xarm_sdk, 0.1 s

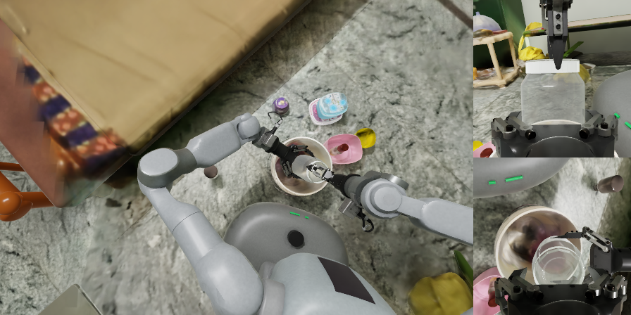R 353 38 433, 17 29 -94, 16 93 32, 95. L 369 54 365, -17 -93 -32, -97 22 -12, 90. Camera 213 280 1305, 11 5 -99, 33 -94 -1
right.set_servo_cartesian([353.1, 38.2, 432.8, 161.2, 6.4, 168.3])
right.set_gripper_position(838)
left.set_servo_cartesian([369.2, 53.8, 364.9, -159.6, -70.1, -122.0])
left.set_gripper_position(792)

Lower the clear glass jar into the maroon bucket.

right.set_servo_cartesian([355.8, 39.2, 430.8, 161.2, 6.5, 167.8])
right.set_gripper_position(484)
left.set_servo_cartesian([369.2, 54.0, 364.8, -159.5, -70.1, -122.1])
left.set_gripper_position(431)
